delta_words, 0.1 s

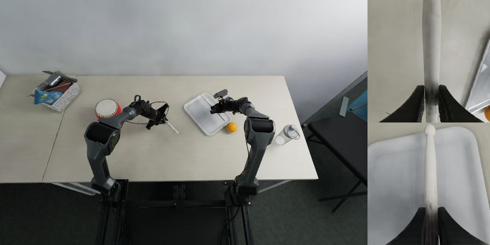R 193 949 603, -50 77 40, 80 23 56, 13. L -93 924 502, 47 87 17, 64 -46 61, 13. Camera 999, 1 88 47, 100 -2 0

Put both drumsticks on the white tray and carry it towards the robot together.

R left 3 up 9 away 1 tipaway 1 ccw 1 close 13 L right 11 up 6 away 3 tipaway 2 cw 4 tipright 1 close 13
